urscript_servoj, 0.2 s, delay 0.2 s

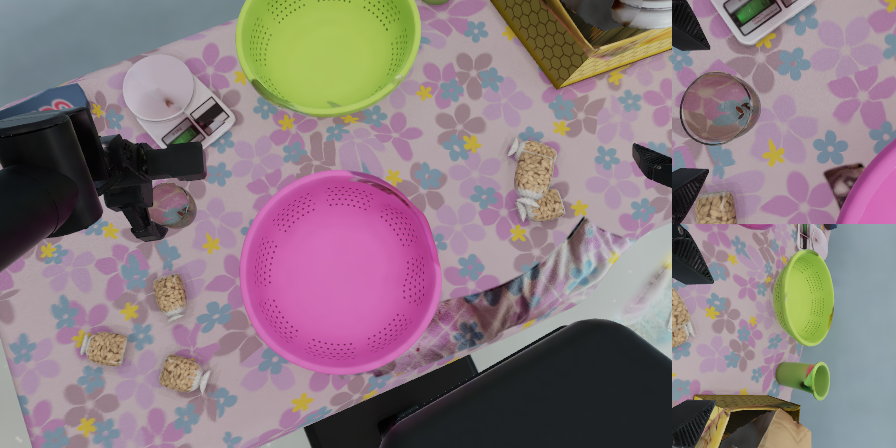R joints 33 -9 -59 -139 -4 40 74, 276 -450 298, 76 29 -58, 38 -93 4, 103. L joints 72 153 26 -80 46 9 -36, 490 266 112, 0 -1 -100, -97 25 0, 103. Camera 196 57 951, 17 -7 -98, -38 -92 0
servoj([0.5769, -0.1518, -1.0342, -2.4175, -0.0681, 0.7015, 1.2845]) # right
rq_move(0) # right
servoj([1.2556, 2.6737, 0.4500, -1.3991, 0.7986, 0.1554, -0.6367]) # left
rq_move(0) # left

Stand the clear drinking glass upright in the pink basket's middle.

servoj([1.3369, 2.6926, 0.4579, -1.3153, 0.7908, 0.1264, -0.6242]) # left
